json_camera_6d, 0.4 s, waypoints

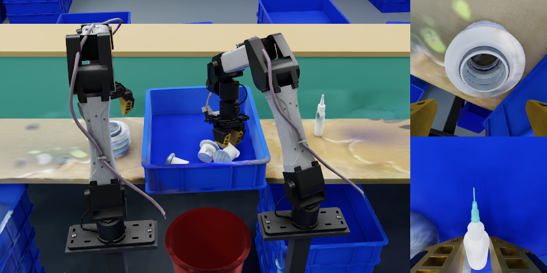R 69 25 1377, 0 95 31, 83 -17 53, 23. L -276 -59 1320, 1 84 54, 85 -28 44, 89. Camera 857, 0 -81 -59
{"right": {"position": [0.069, 0.025, 1.377], "rotation": [-0.553, -0.260, 0.791, 0.833, -0.173, 0.526], "gripper": 0.023}, "left": {"position": [-0.276, -0.059, 1.320], "rotation": [-0.525, -0.453, 0.720, 0.851, -0.285, 0.441], "gripper": 0.089}}

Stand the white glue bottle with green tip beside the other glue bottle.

{"right": {"position": [0.069, 0.025, 1.377], "rotation": [-0.554, -0.262, 0.791, 0.833, -0.173, 0.526], "gripper": 0.020}, "left": {"position": [-0.278, -0.102, 1.302], "rotation": [-0.525, -0.498, 0.690, 0.851, -0.308, 0.426], "gripper": 0.090}}
